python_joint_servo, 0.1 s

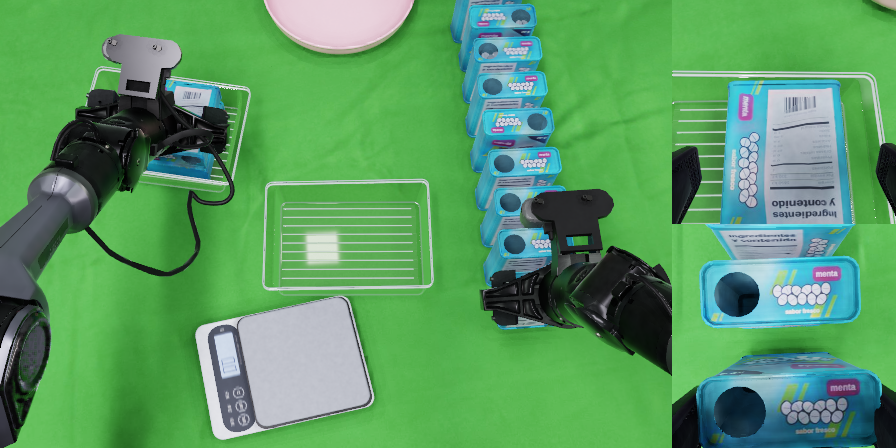R joints 27 86 -38 -23 32 45, 272 -214 100, 34 -2 -94, -2 -100 1, 81. L joints -13 121 -78 2 12 -4, 520 178 98, 63 -14 -76, -22 -98 -1, 94. Camera 12 29 948, 38 -3 -92, -8 -100 0
right.servo_j([0.474, 1.499, -0.669, -0.396, 0.550, 0.782])
right.gripper.move(0.081)
left.servo_j([-0.218, 2.104, -1.370, 0.041, 0.217, -0.075])
left.gripper.move(0.094)

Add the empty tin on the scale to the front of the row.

right.servo_j([0.474, 1.540, -0.644, -0.461, 0.483, 0.856])
right.gripper.move(0.074)
left.servo_j([-0.217, 2.193, -1.446, 0.035, 0.206, -0.074])
